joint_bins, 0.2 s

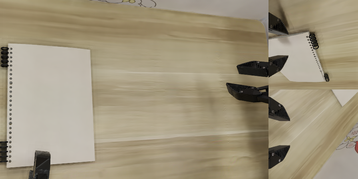R joints 28 -31 -21 -144 23 61 81, 305 -310 132, 34 40 -85, 73 -68 -3, 57. L joints 70 23 -24 -139 81 -20 20, 139 136 43, 67 -14 -73, 72 -15 68, 49. Camera 146 203 701, 20 -39 -90, -8 -92 38

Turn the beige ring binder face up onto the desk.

128 128 128 128 128 128 128 136 143 131 126 125 124 123 110 117
